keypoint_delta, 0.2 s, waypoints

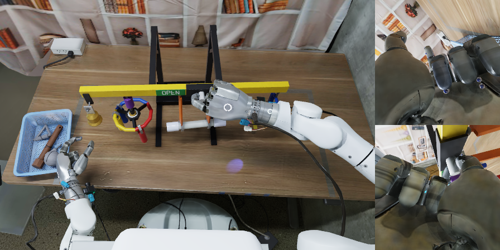R 41 657 467, -43 46 78, 77 64 5, 14, tips -52 -149 233, -51 -170 232, -27 -142 137, -6 -144 132, 16 -145 128. L -357 876 430, 44 22 87, -89 21 40, 41, tips -51 144 228, -50 195 228, -21 153 128, -1 156 123, 20 157 118. Camera 1015, 0 87 50, 100 0 0

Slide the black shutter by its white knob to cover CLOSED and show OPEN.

R500500500512509501489491499t500500500i500500500r500500500 L500500500496500502504499498t500500500m500500500l500500500
